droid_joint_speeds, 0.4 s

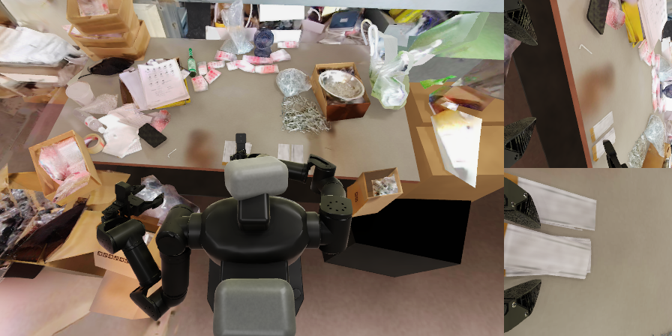R joints -56 -15 83 -91 -104 10 -78, 495 55 22, 59 0 -81, -1 -100 0, 69. L joints 33 8 60 -140 2 45 -77, 268 436 142, 75 -34 -58, -40 -92 2, 92. Camera -192 -2 1231, 46 1 -89, -1 -100 -1

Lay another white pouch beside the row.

[-0.01, 0.04, 0.01, 0.14, 0.01, 0.02, 0.11, 0.25, 0.00, 0.00, 0.00, 0.00, 0.00, 0.00, 0.00, 0.00]
